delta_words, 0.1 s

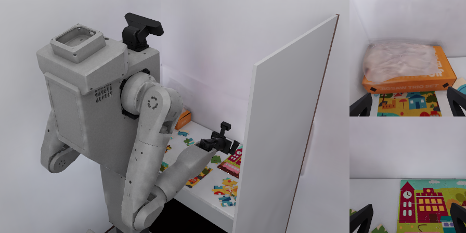R 264 1148 1471, 60 36 71, 76 1 -65, 89. L -120 1154 1780, 60 35 72, 76 2 -65, 89. Camera 1307, 0 56 83, 100 0 0

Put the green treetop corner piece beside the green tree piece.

R left 3 down 6 away 2 tipnear 1 ccw 2 tipleft 1 close 16
